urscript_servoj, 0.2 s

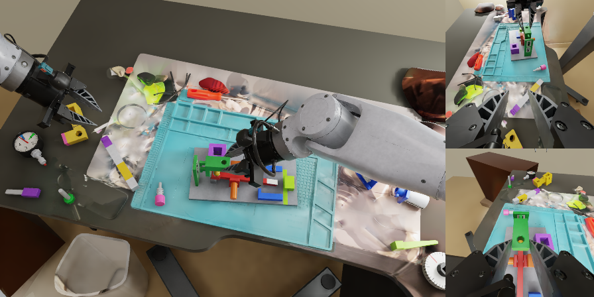R joints -9 -62 -18 -82 57 13 37, 414 85 107, -5 71 -70, 100 9 2, 26. L joints -13 -35 52 -46 -69 -31 -81, 450 377 165, 4 -62 -78, -100 1 -6, 33. Camera 83 40 790, 47 7 -88, 16 -99 0
servoj([-0.1505, -1.0742, -0.3103, -1.4293, 1.0000, 0.2199, 0.6478]) # right
rq_move(175) # right
servoj([-0.2311, -0.6170, 0.9039, -0.8102, -1.2045, -0.5394, -1.4072]) # left
rq_move(154) # left

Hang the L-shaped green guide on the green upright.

servoj([-0.1583, -1.0913, -0.3147, -1.4073, 0.9988, 0.2237, 0.6537]) # right
rq_move(255) # right
